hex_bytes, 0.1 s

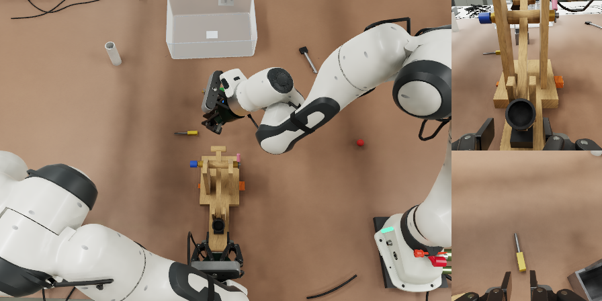R -71 1034 588, -58 80 17, 20 -6 98, 23. L -33 1069 227, 1 44 90, 100 0 -1, 55. Camera 1154, -1 91 42, 100 1 0

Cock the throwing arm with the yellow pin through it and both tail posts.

7EC80E83583C8207D6BBE800800800800800800643
